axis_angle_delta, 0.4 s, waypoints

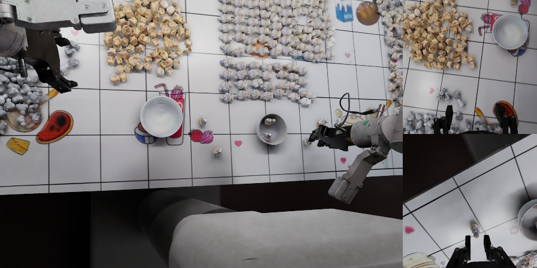R 213 -310 56, 1 0 -100, 44 90 0, 21. L 339 264 136, 8 -42 -90, -98 -19 0, 69. Camera 149 199 707, 11 -30 -95, -2 -95 30

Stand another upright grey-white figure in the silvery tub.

right position: 0.0 0.0 -2.1; rotation: -0.77 -0.01 0.64 0.2; gripper: 2.2
left position: 0.0 0.0 0.0; rotation: 0.71 -0.58 0.40 0.1; gripper: 7.0
